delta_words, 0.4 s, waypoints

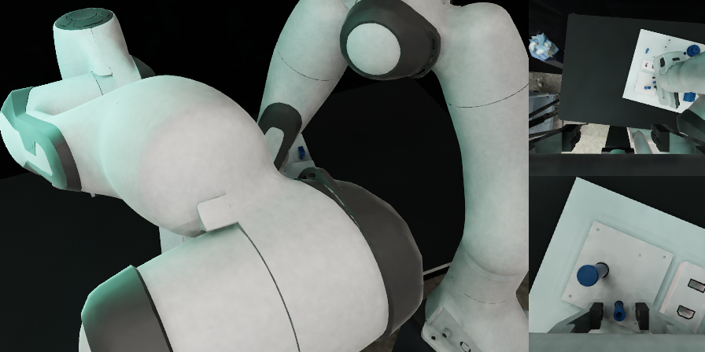R -91 927 756, 0 100 0, -57 0 82, 36. L -220 630 598, -2 100 1, 89 1 46, 78. Camera 961, 0 72 69, 100 0 0

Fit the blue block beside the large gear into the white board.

R right 11 up 49 away 10 cw 4 open 1
